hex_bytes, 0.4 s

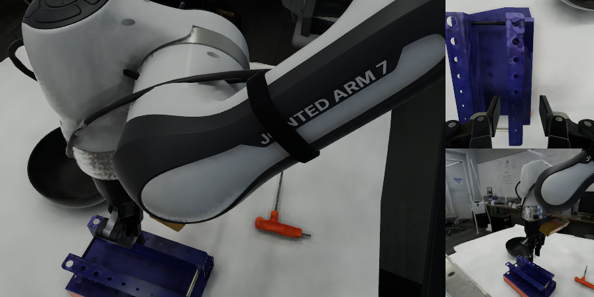R -109 502 270, 1 100 1, 33 -1 94, 46. Camera 622, 0 78 63, 100 0 0

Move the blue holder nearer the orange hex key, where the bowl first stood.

8167EB8FF80080080079C
